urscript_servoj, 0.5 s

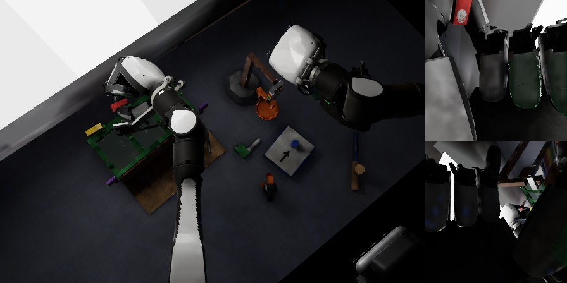R joints 6 -58 46 -55 -64 -25, 450 -204 227, 0 0 -100, -100 -1 0, 70, tips 26 121 72, 30 27 78, 19 75 5, 35 73 -7, 50 72 -24. L joints 13 -103 111 73 34 33, 657 125 135, 17 23 -96, 95 -28 11, 10, tips 39 -96 64, 37 -60 66, 19 -76 8, 34 -74 -5, 46 -74 -24. Camera 274 178 1218, 17 -14 -97, -62 -78 0
servoj([0.0992, -1.0116, 0.8053, -0.9542, -1.1222, -0.4364]) # right
rq_move(68) # right
set_thumb([0.026, 0.121, 0.072]) # right
set_index([0.030, 0.027, 0.078]) # right
set_middle([0.019, 0.075, 0.005]) # right
set_ring([0.035, 0.073, -0.007]) # right
set_little([0.050, 0.072, -0.024]) # right
servoj([0.2312, -1.7992, 1.9383, 1.2817, 0.5853, 0.5685]) # left
rq_move(227) # left
set_thumb([0.039, -0.096, 0.064]) # left
set_index([0.037, -0.060, 0.066]) # left
set_middle([0.019, -0.076, 0.008]) # left
set_ring([0.034, -0.074, -0.005]) # left
set_little([0.046, -0.074, -0.024]) # left

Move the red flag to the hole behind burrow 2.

rq_move(54) # right
set_thumb([0.027, 0.121, 0.072]) # right
set_index([0.030, 0.028, 0.078]) # right
servoj([0.2025, -1.8644, 2.0569, 1.1190, 0.6079, 0.6632]) # left
rq_move(255) # left
set_thumb([0.039, -0.097, 0.064]) # left
set_index([0.037, -0.059, 0.066]) # left
